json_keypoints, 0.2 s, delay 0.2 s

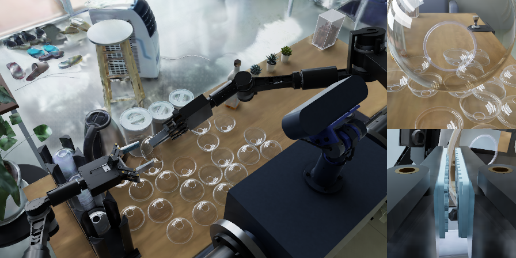R 480 71 310, 12 94 -32, 14 -34 -93, 4. L 489 104 269, -5 -100 -6, -100 5 -1, 83. Camera -120 393 1114, 53 -42 -74, -62 -79 0
{"right": {"points": [465.7, -41.3, 349.0, 478.5, 75.4, 321.6, 481.9, 67.4, 299.3]}, "left": {"points": [494.7, 223.8, 276.0, 437.8, 106.7, 268.6, 540.2, 101.7, 270.0]}}

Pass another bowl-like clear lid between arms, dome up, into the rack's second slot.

{"right": {"points": [465.7, -41.4, 349.0, 478.6, 75.2, 321.1, 481.9, 67.4, 299.7]}, "left": {"points": [495.1, 219.4, 275.7, 436.8, 102.6, 268.2, 540.6, 97.0, 270.2]}}
